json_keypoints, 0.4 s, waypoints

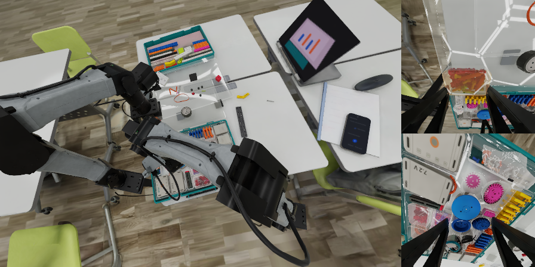R 121 73 78, 0 0 -100, 67 74 0, 73. L 261 206 88, -2 0 -100, 42 -91 -1, 64. Camera 32 -94 618, 34 15 -93, 18 -98 -10
{"right": {"points": [120.6, 73.3, 198.0, 89.6, 38.2, 78.1, 152.2, 107.2, 77.9]}, "left": {"points": [263.7, 206.2, 207.9, 278.9, 168.4, 87.5, 244.0, 244.5, 88.3]}}

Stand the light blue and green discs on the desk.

{"right": {"points": [114.2, 72.1, 156.9, 83.5, 33.6, 37.8, 144.3, 105.5, 36.1]}, "left": {"points": [263.7, 206.2, 207.9, 270.4, 186.9, 87.7, 252.5, 226.0, 88.1]}}
